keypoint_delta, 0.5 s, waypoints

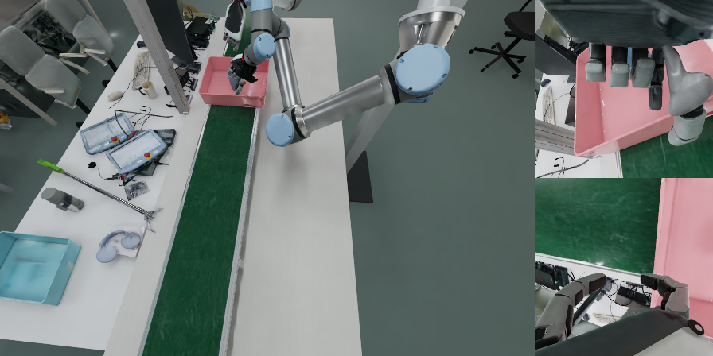R -184 769 1253, -25 90 37, -12 34 -93, 41, tips 18 108 194, 20 165 190, 5 133 125, -17 130 124, -39 129 119. L -153 767 881, -46 81 -36, -19 31 93, 42, tips -28 101 198, -27 159 195, -13 128 130, 9 128 128, 30 129 121. Camera 1105, 0 89 45, 100 0 0

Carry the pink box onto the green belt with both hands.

done
